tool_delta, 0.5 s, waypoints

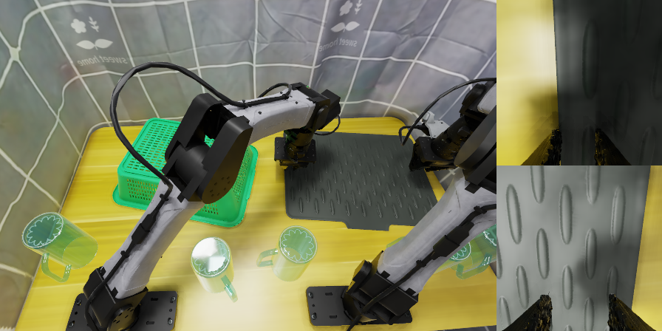R 466 539 393, 0 99 14, 100 0 -6, 39. L 127 573 415, 0 99 13, 100 1 -7, 24. Camera 592, 2 81 59, 100 -2 0

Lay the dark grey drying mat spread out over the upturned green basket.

R500500500500500500501 L500495509501500500479
